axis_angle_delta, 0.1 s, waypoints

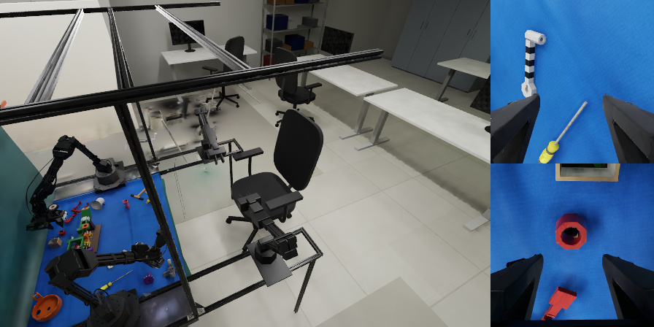R 265 -136 68, 1 1 -100, 99 -15 1, 44. L -157 269 103, 36 -60 -71, -55 48 -68, 46. Camera -346 1033 1182, -32 -70 -63, -91 42 0

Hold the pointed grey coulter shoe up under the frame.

right position: 0.1 -0.1 0.1; rotation: 0.10 0.99 -0.02 0.3; gripper: 4.4
left position: -3.9 2.3 0.1; rotation: 0.00 0.90 0.45 17.1; gripper: 4.7
